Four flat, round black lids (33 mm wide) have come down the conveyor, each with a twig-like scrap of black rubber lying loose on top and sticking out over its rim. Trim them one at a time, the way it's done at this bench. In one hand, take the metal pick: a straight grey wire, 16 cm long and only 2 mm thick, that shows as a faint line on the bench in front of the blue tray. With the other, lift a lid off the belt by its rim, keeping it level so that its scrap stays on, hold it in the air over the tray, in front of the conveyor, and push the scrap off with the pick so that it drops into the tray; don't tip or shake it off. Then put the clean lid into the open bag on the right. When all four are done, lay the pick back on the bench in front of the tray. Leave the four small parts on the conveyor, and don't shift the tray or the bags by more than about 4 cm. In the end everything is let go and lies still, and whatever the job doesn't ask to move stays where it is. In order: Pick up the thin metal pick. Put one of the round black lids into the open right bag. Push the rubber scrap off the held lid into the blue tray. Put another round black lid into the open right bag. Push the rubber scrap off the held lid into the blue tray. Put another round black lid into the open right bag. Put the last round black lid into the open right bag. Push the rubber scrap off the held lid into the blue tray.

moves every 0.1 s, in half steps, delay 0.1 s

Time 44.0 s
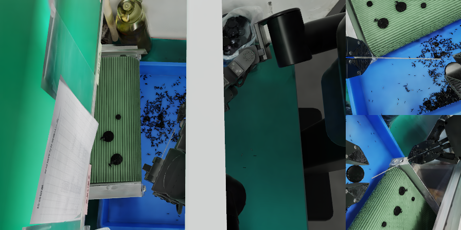C576 R507719299438557447433497574031e628667358 L488718265476597508588526459001e526605197

L517436417
L515434417
L515436417
L514434419
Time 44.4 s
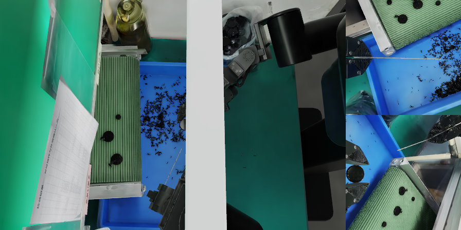C576 R507719299438557447433497574031e628667358 L492707249476597508588525459001e539597184

L505458452
L495482486
L498496500
hold
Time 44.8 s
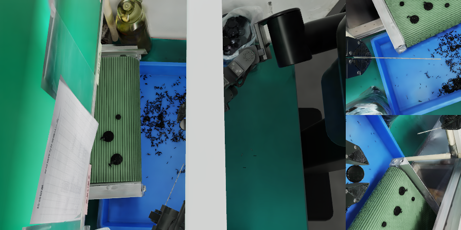C576 R507719299438557447433497574031e628667358 L493700241475597508588526460001e550594177

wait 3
R502500506500502500490e506496500
R511500525496512498490e524484499
R521500551492526496490e548466501
R538502582490538493490e570446500
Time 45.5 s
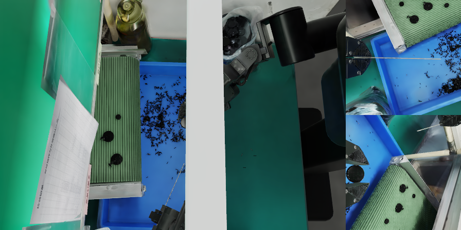C576 R508718302435556449438499578031e631664358 L493700241475597508588526460001e551594177

R552504611490550493490e584426499
R566506642495558490490e590410499
R583506661499562486490e586396499
R593500673503562486490e578388498
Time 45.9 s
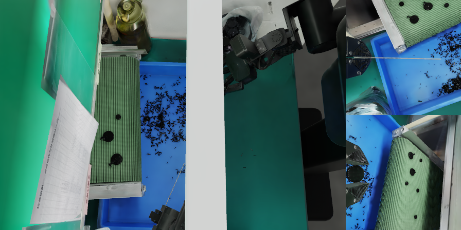C576 R518717326422557473472507596031e647650358 L493700241475597508588526460001e551594177

R603496672505560484490e566386498
R605490664509556482490e552388499
R597484639511546485490e538402500
R578484606511534489490e524422499
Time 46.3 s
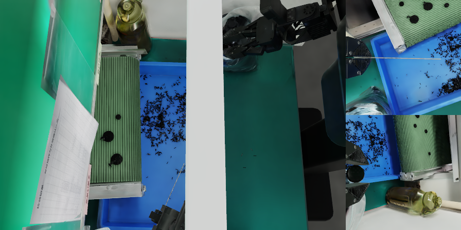C576 R536715360424564508515505599031e659629358 L493700241475597508588526460001e551594177

R551490565506520492490e514450499
R523496525502508496490e506478500
R506498506
hold
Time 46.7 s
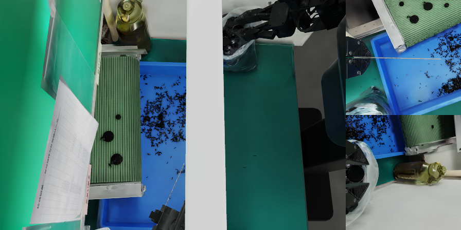C576 R545714371429567520527500596031e661620358 L493700241475597508588526460001e551594177

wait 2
R500528500
R500558500
R498546500e488532545
R496538500e487530557
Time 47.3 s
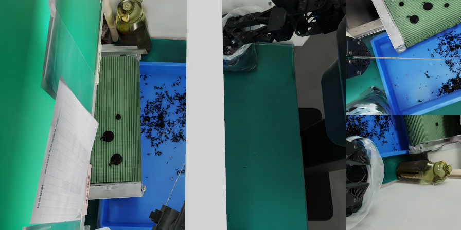C576 R546720372429568521528500596031e660624359 L493700241475597508588526460001e551594177

R494548494
R498546494
R496528498e486520543
R496510500500498502516e490510544
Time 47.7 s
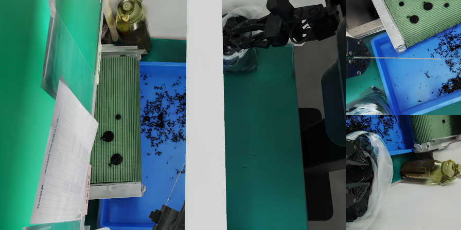C576 R545728372429567521528500596031e658630365 L493700241475597508588526460001e551594177

R498504496500496500516
R500502496500500500512
R500502498500500500505
hold
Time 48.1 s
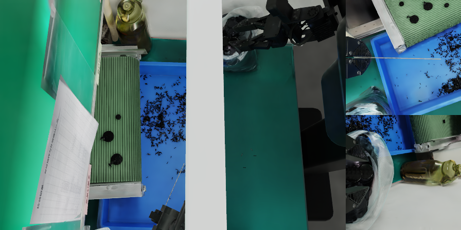C576 R545729371429567520527500596045e657630370 L493700241475597508588526460001e551594177

hold
hold
hold
R500470500
R500440500
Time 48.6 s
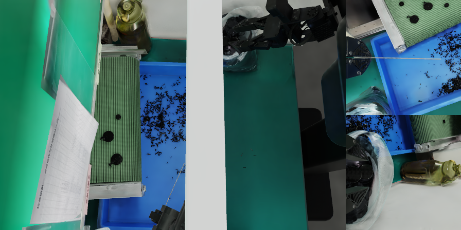C576 R545728371429567520527500596046e657629371 L493700241475597508588526460001e551594177

R500414500e507436558
R504402502e502424570
R500438494
R504482498
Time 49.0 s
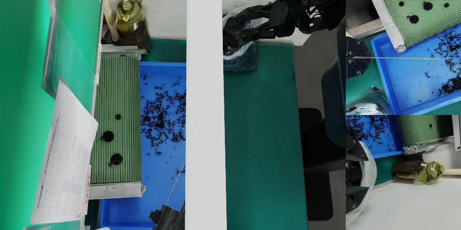C576 R544712371428567520528501596046e658619378 L493700241475597508588526460001e551594177

R504502500
hold
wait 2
R496502496500498500500e498506500
R481508481500492502500e496524494
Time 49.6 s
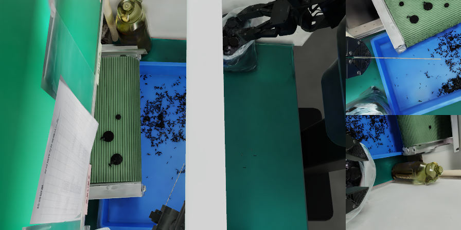C576 R545711371429567520527500596046e658618378 L493700241475597508588526460001e551594177

R458514458500486504500e491552485
R437518441498482504500e483578477
R416518425496478508500e474596471
R400514417497476510500e460608466
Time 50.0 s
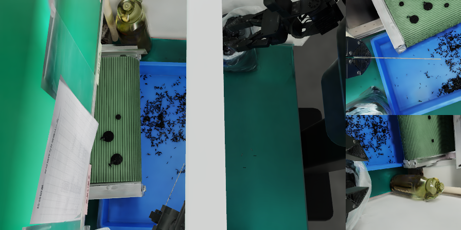C576 R536715362426566511516501599046e656629376 L493700241475597508588526460001e551594177

R393510408498474508500e446616463
R385500406498472508500e432616462
R383490408499474510500e420610462
R385480412500476508500e412600461
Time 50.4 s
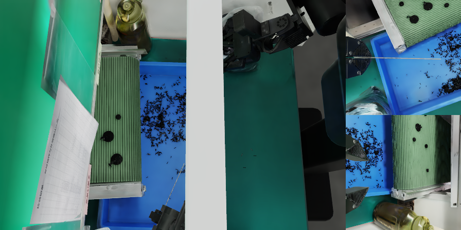C576 R517718344423564496496501600046e645650369 L493700241475597508588526460001e551594177

R392474418500478506500e408588463
R402464431500482508500e412570467
R421466442500484506500e423552474
R440470455500488504500e439536481
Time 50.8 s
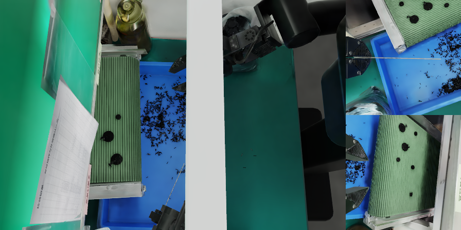C576 R498714329423562485480500598046e628666362 L493700241475597508588526460001e551594177

R461478472500494504500e461522488
R483488485e484508493
R496498494
R498500496
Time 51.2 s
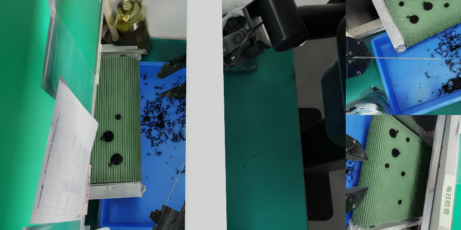C576 R492711325422560482477499597046e621670360 L493700241475597508588526460001e551594177

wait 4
R494504494e494502500
R479514479498494500500e478510499
R460528460496488502500e456520496
R437536445496486504500e434526494
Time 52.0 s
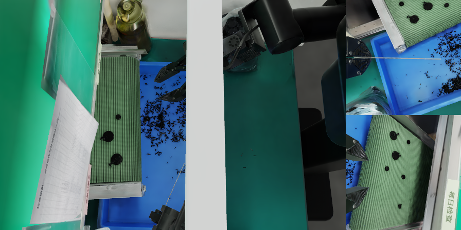C576 R489714322423560479474501596046e617672359 L493700241475597508588526460001e551594177

R423544434498484504500e412528493
R412542427498480504500e398526492
R408540427498478504500e390520492
R403532435500480504500e386512492
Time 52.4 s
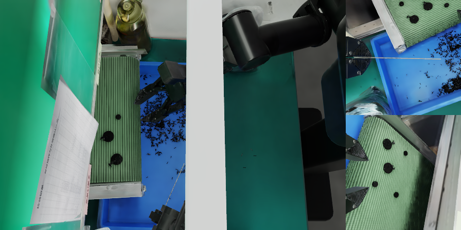C576 R474723308426559468461502592046e601677358 L493700241475597508588526460001e551594177

R407526443500482502500e388504492
R414516453502484504500e398496492
R426510466502486504500e414492493
R443506475502490502500e434490494
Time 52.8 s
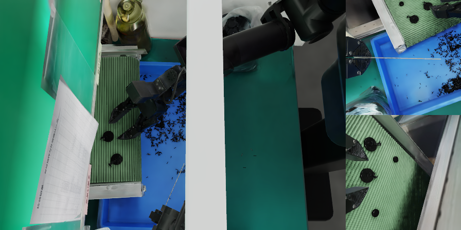C576 R457729297430558458450501586046e581678357 L493700241475597508588526460001e551594177

R463502488e458492498
R484498493e482496499
R496498498
hold
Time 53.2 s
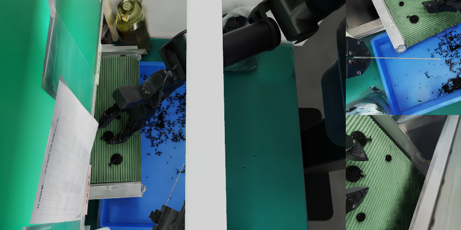C576 R451730295431558457447500585046e573676356 L493700241475597508588526460001e551594177

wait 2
R500504500
R500510500
R500516500e485496525
R498514500e480494533
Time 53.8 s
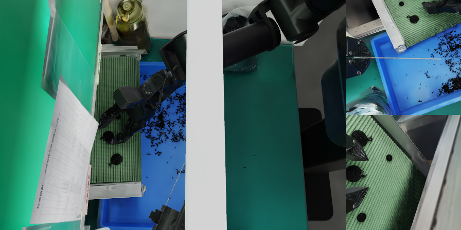C576 R451731294431557456447501585046e572676357 L493700241475597508588526460001e551594177

R498512508
R498510504
R500508502
R500506502e483494527
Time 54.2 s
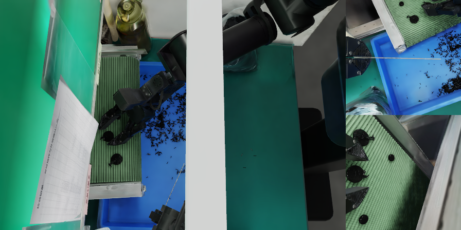C576 R451734294431558457447500585046e570676360 L493700241475597508588526460001e551594177

R500504500e480492533
R498506508
R500506504
R500508504
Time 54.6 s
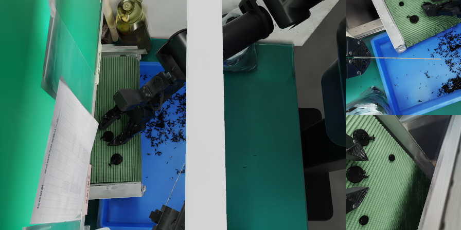C576 R451734294430557456447500585046e567675364 L493700241475597508588526460001e551594177

R502510504e485492521
R500500500
R500500500500500500500
hold
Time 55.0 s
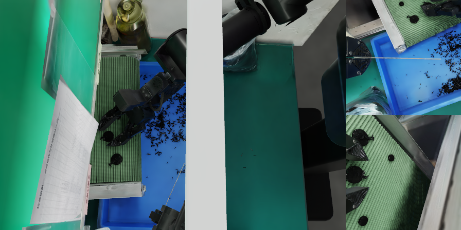C576 R451734294430557456447501585046e566674366 L493700241475597508588526460001e551594177

hold
R500500502500500500476
R500500502500500500476
R500500502500500500482
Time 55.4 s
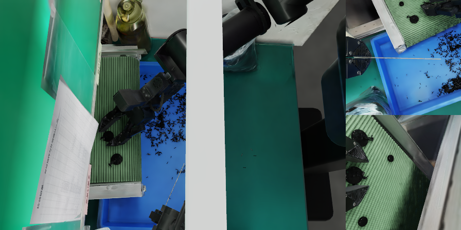C576 R451734293430556456447501585036e566674366 L493700241475597508588526460001e551594177

R502502502500500500492
R502492502500500500492
R500482502500500500492
R498462502
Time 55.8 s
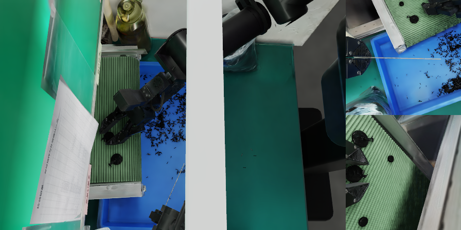C576 R451733294430557456447501585031e566674367 L493700241475597508588526460001e551594177

R498448502e487490527
R496464500e487492523
R496484500
R500496496
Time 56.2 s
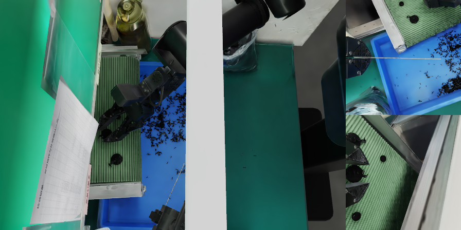C576 R451727294430557456448502585031e565673370 L493700241475597508588526460001e551594177

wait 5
R508500494e508502498
R533500482498494500490e530510494
R570502466494488502490e563520489
R598498459490486501490e595524483
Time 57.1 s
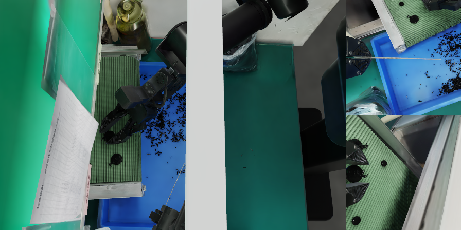C576 R455726292431555454445501583031e569674369 L493700241475597508588526460001e551594177

R618494464492486502490e619520480
R625488479494488502490e635512477
R630486499496490502490e646498476
R627486521500494500490e650484476
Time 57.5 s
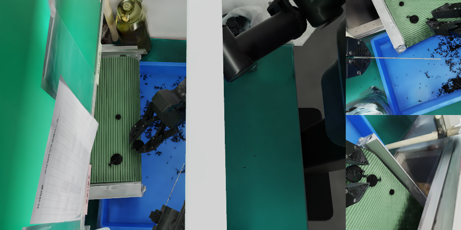C576 R477723286435551444435501576031e591677366 L493700241475597508588526460001e551594177

R618486540504496496490e641472478
R605488552506498494490e627462479
R589492557510502495490e607458482
R570496548508502494490e581462486
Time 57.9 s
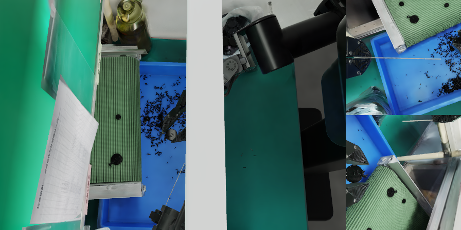C576 R499719294437554444432497573031e617672362 L493700241475597508588526460001e551594177

R545498528504502496490e549474491
R517502517e522488495
R506500504
hold
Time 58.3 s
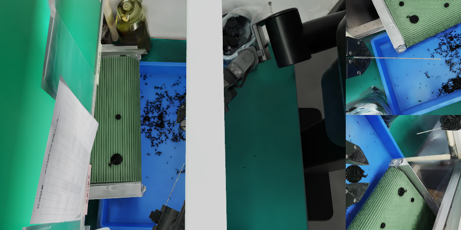C576 R507719298438557446433496574031e626667360 L493700241475597508588526460001e550594177

hold
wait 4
L496508506498500500499e481500511
L487532525496498500499e444506533
L481562555e409522561
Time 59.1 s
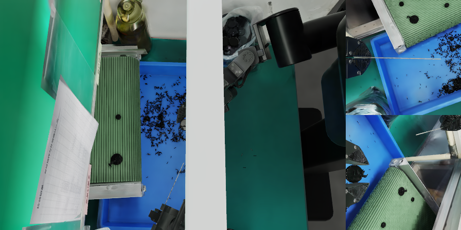C576 R507719299438557447433496574031e627667360 L492701242475596507588526460001e547595179

L495584588e396546580
L515586601500504496499e407560583
L524564583502506496499e441552561
L518532541e474526529
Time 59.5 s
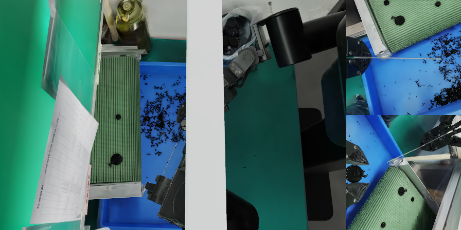C576 R507719299438557447433496574031e627667360 L490714257474596506588526460001e531601191

L508512508
hold
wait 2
L510504509
L517508517
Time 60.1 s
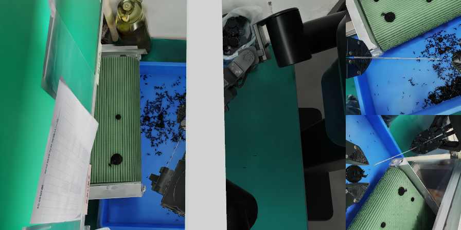C576 R507719299438557447433496574031e627667360 L492717260475596507588526460001e528604195

L522506529
L520504531
L518504533
L518504533
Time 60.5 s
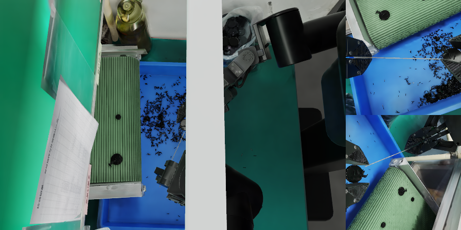C576 R507719299438557447433496574031e627667360 L495718265475596507588526460001e526607198

L516502529
L513502525
L507502514
L502502508
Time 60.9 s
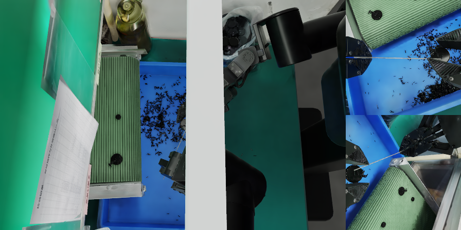C576 R507719299438557447433496574031e627667360 L497719269475596507588526459001e524610201

L494500504
L490500501
L484498497
L480498495
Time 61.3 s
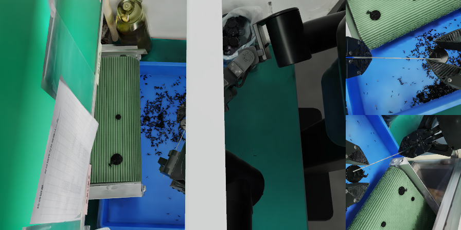C576 R507719299438557447433496574031e627667360 L496719270475597507588525459001e523610201

L476498493
L476498491
L475498489
L473498489
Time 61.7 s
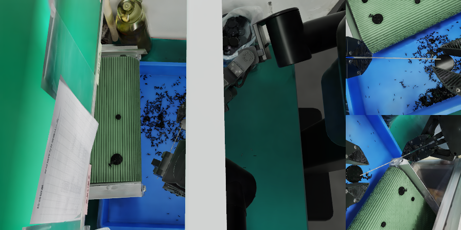C576 R507719299438557447433496574031e627667360 L492719269475597507588525459001e523608201

L473496483
L473494477
L491470449
L508448426
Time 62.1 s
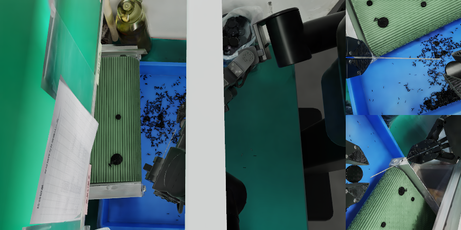C576 R507719299438557447433496574031e627667360 L488718265476597507588525459001e526605198

L516436419
L514434421
L514434421
L512432419
